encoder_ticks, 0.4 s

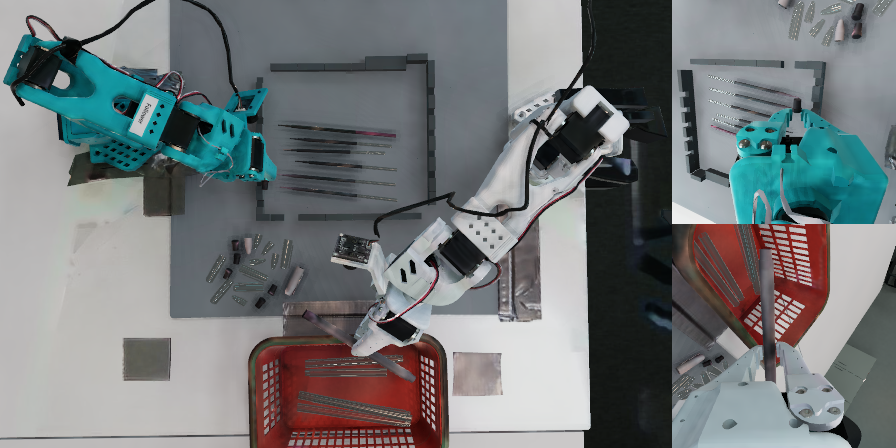R joints -46 -11 20 28 18, -230 -33 138, -61 53 -59, -61 17 78, 9. L joints 28 -54 67 49 26, -57 69 53, -17 -41 -90, -10 91 -40, 7. Camera -117 -19 865, 1 2 -100, 5 -100 -2
1526,1928,2270,2361,2253,9,2361,1438,2807,2610,2348,7

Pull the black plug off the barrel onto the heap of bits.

1445,2145,1992,2465,2296,0,2504,1681,2651,2569,2480,0
